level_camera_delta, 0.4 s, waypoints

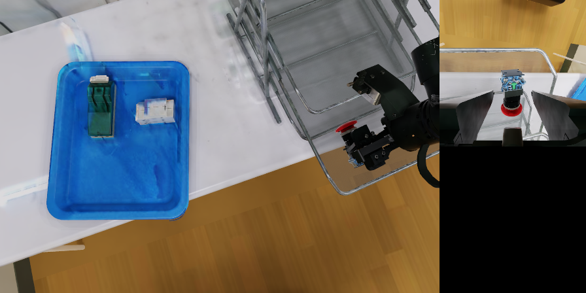R 233 616 147, -29 96 0, -86 -26 -43, 57. L -197 500 -98, -32 15 94, -95 3 -32, 86. Camera 749, 0 97 23, 100 0 0

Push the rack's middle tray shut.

R519492453528503500464
